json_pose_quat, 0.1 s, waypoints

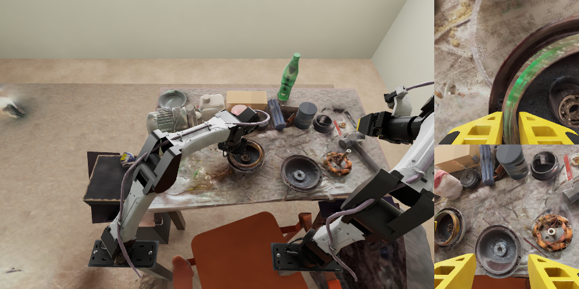R 299 -439 290, 59 27 -76, -1 -94 -35, 41. L 374 -61 59, 32 -3 -95, -33 -94 -8, 11. Camera -128 -23 835, 56 2 -83, 2 -100 -1
{"right": {"position": [0.299, -0.439, 0.290], "rotation": [0.165, -0.937, 0.059, -0.303], "gripper": 0.041}, "left": {"position": [0.374, -0.061, 0.059], "rotation": [0.014, -0.972, 0.173, -0.161], "gripper": 0.011}}

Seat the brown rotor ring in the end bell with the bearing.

{"right": {"rotation": [0.166, -0.937, 0.059, -0.301], "gripper": 0.042}, "left": {"position": [0.374, -0.060, 0.060], "rotation": [0.014, -0.972, 0.173, -0.157], "gripper": 0.024}}
